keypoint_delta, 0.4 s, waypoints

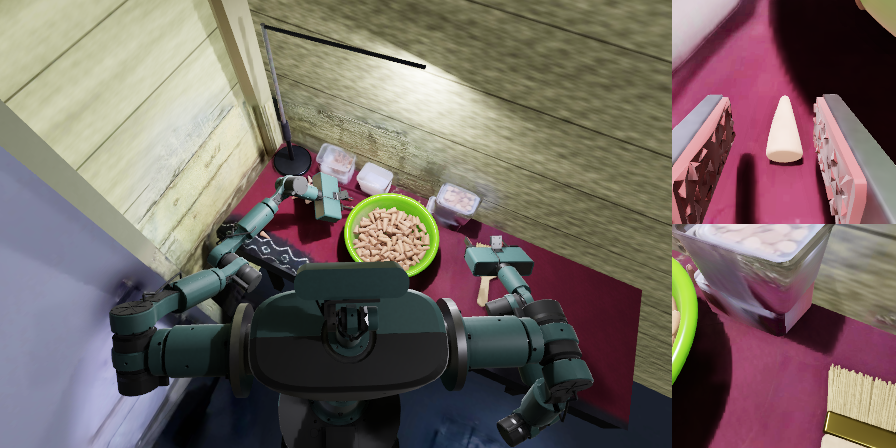R 434 1051 482, -3 58 82, 100 2 2, 86. L 57 1195 687, 74 65 15, 10 11 -99, 27. Camera 1237, 1 89 45, 100 -1 0

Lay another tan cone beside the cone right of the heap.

L474463497502501487499497515
